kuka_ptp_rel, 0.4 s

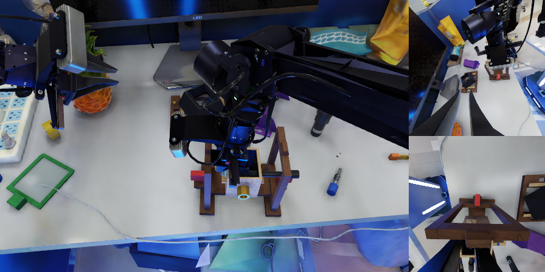R joints 24 111 97 -67 -8 -51, 360 -119 123, 4 18 -98, 97 -26 -1, 17. L joints -17 122 125 -55 55 77, 462 36 277, 11 -89 -44, -90 10 -43, 16. Camera 71 -12 607, 59 -15 -80, -25 -97 0

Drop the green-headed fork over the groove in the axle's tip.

R: PTP_REL {A1 -0.06, A2 0.14, A3 -1.31, A4 1.44, A5 0.00, A6 -0.05}
R: GRIP(0.0)
L: GRIP(16.9)
